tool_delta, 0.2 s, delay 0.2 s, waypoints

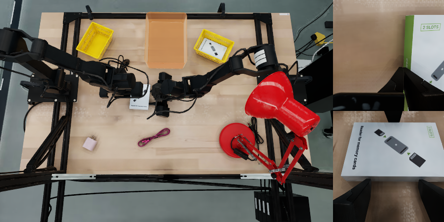R -58 942 280, -75 65 6, 7 -1 100, 50. L -159 934 284, 30 95 -1, 95 -31 -7, 0. Camera 953, 1 97 22, 100 -1 0

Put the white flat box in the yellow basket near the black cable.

R502500500500501500500 L500514479477500500505
